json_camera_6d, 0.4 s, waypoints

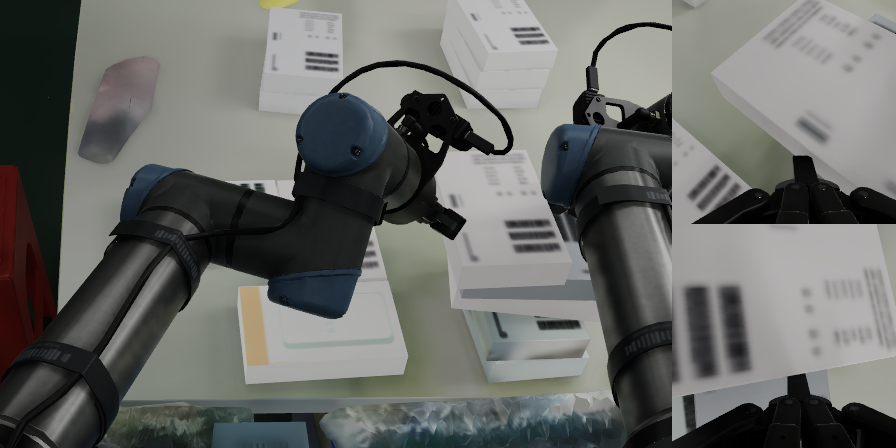R 265 -23 1100, -45 37 81, 7 -89 44, 0. L 114 -9 1081, 37 22 90, 74 52 -43, 0. Camera 924, 11 -72 -69
{"right": {"position": [0.265, -0.023, 1.100], "rotation": [-0.892, -0.253, -0.375, 0.067, -0.894, 0.443], "gripper": 0.000}, "left": {"position": [0.114, -0.009, 1.081], "rotation": [0.568, -0.823, -0.028, 0.736, 0.523, -0.430], "gripper": 0.000}}

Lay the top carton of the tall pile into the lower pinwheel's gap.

{"right": {"position": [0.234, -0.024, 1.094], "rotation": [-0.888, -0.251, -0.385, 0.062, -0.895, 0.441], "gripper": 0.000}, "left": {"position": [0.094, -0.011, 1.071], "rotation": [0.569, -0.822, -0.040, 0.730, 0.526, -0.437], "gripper": 0.000}}
